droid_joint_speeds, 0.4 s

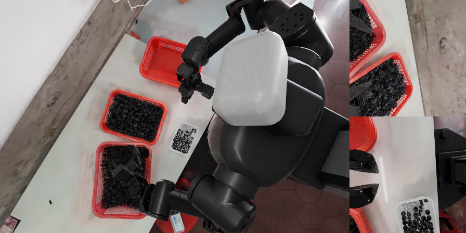R joints -36 -44 74 -112 40 -21 74, 219 -65 136, -16 19 -97, 10 98 18, 20. L joints 30 8 24 -131 -1 41 -37, 377 331 220, 78 -23 -58, -29 -96 -1, 92. Camera 172 149 1123, 6 -10 -99, -87 -49 0

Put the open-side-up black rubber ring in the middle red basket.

[0.13, 0.62, 0.31, 0.22, 0.32, 0.10, 0.05, 0.80, 0.00, 0.00, 0.00, 0.00, 0.00, 0.00, 0.00, 0.00]
